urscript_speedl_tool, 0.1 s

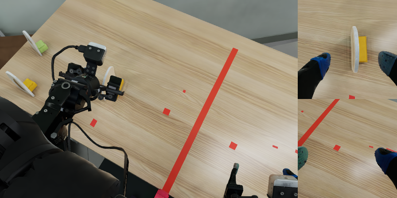R 246 531 73, 15 44 88, 99 -11 -12, 95. L -129 568 325, 15 75 65, 95 7 -30, 69. Camera 675, 0 91 41, 100 0 0

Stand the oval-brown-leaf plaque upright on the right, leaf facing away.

speedl(in_tool([0.000, 0.000, 0.000, 0.00, 0.00, 0.00]), a=5) # right
rq_move(0) # right
speedl(in_tool([-0.046, 0.006, 0.048, 0.00, 0.00, 0.00]), a=5) # left
rq_move(67) # left
